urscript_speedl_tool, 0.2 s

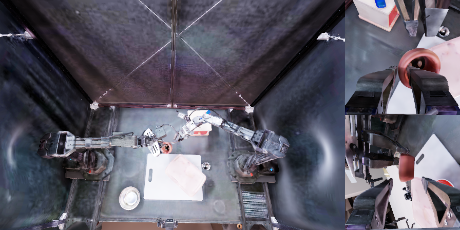R 27 906 262, -76 50 -42, 37 86 35, 51. L -39 930 255, 61 77 20, 43 -11 -90, 15. Camera 1142, 1 91 42, 100 -1 0

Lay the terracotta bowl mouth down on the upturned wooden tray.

speedl(in_tool([0.000, 0.000, 0.051, 0.00, 0.00, 0.00]), a=5) # right
rq_move(48) # right
speedl(in_tool([-0.002, 0.004, -0.004, 0.00, 0.00, 0.00]), a=5) # left
rq_move(255) # left
